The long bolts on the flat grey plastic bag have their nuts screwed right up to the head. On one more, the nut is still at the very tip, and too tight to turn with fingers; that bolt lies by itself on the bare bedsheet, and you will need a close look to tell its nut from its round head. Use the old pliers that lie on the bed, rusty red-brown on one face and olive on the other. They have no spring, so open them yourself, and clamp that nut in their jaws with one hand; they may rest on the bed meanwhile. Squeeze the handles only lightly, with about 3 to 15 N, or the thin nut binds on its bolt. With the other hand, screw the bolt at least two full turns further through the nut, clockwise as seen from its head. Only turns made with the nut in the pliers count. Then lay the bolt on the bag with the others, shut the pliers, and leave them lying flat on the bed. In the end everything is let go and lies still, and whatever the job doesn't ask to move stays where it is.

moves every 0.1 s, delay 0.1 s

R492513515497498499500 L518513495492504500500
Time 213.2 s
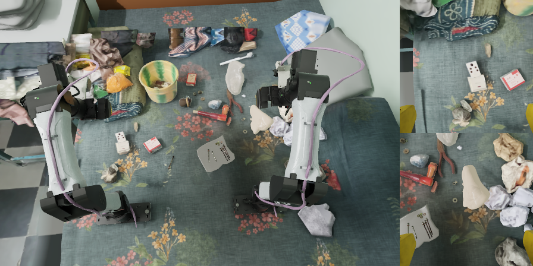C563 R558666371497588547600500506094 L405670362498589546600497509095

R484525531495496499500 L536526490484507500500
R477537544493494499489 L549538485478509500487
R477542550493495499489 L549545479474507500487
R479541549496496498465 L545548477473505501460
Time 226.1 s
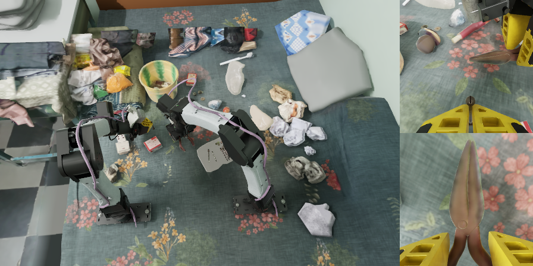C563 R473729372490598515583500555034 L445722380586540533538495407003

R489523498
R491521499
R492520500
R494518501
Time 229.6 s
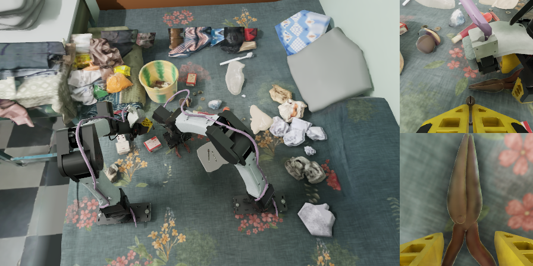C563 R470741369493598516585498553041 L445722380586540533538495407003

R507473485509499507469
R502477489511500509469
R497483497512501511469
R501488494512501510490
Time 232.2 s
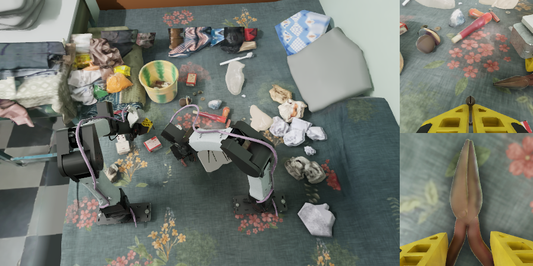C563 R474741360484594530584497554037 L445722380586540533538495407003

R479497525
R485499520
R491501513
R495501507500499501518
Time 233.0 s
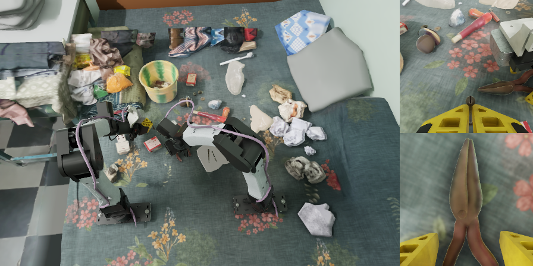C563 R470742365484594531584497553053 L445722380586540533538495407003

R496498506
R496494505
R497490503
R498482501
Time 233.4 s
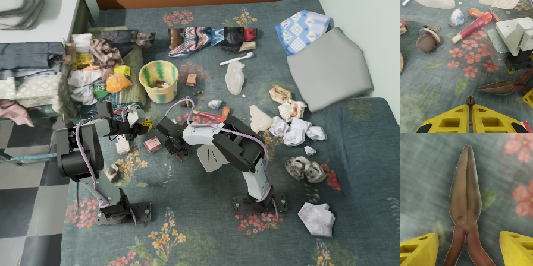C563 R469741366483593531584497554053 L445722380586540533538495407003

R499474500
R501473497
R503473495
R508477487500500501486
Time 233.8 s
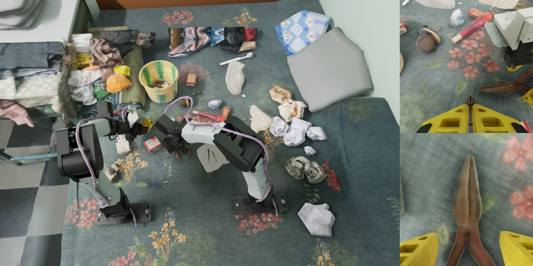C563 R469738367484594531584497554053 L445722380586540533538495407003

R510480482500500502486
R510484483500500502493
R511491481500500501466
R508495482500500501466
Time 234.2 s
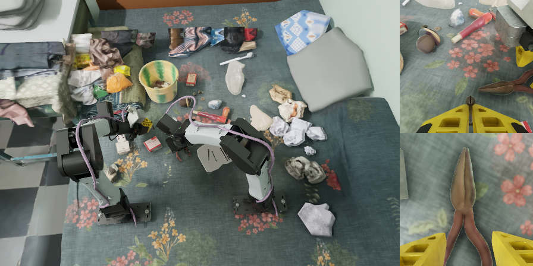C563 R471735364483594531584497554022 L445722380586540533538495407003

R508496483500500501484
R505494487
R503491490502501503500
R501492491502501504500
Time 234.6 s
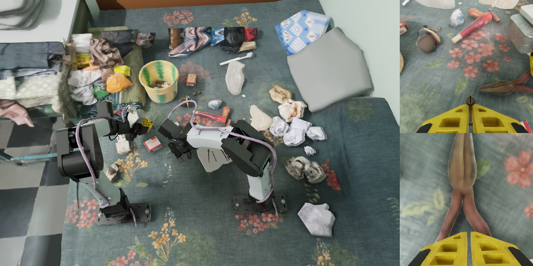C563 R474737360485595529583496555003 L445722380586540533538495407003

R501494492502501504500
R501495493502501503500
R500494495502501503500
R499491496502501503500
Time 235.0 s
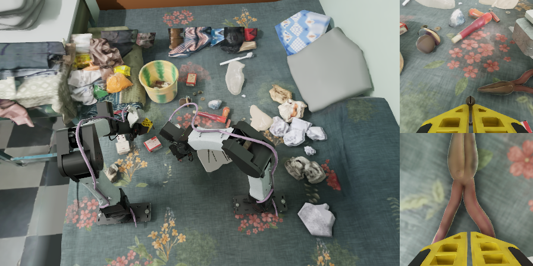C563 R474739358485594529583497555003 L445722380586540533538495407003

R499490497502501503500
R500491496502501503500
R500491496502501503500
R501491496502501502500
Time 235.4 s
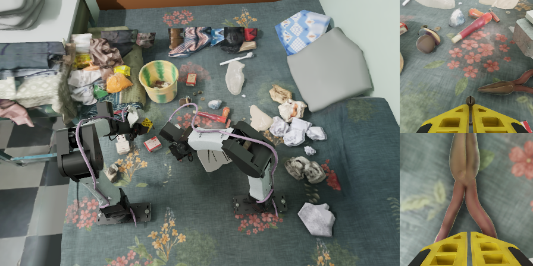C563 R474739358484594529584497555003 L445722380586540533538495407003

R500491498
R500493500
R501498500
R502501500
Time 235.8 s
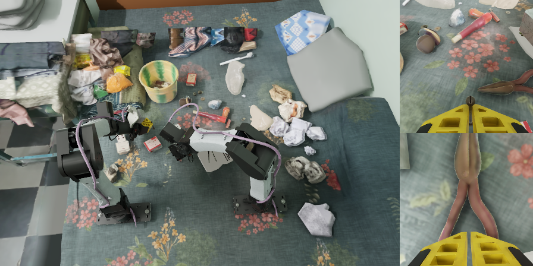C563 R474736358482593531584498554003 L445722380586540533538495407003

R502501499
R502501499
R502501499
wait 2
R502504497
R502507494
R501507494
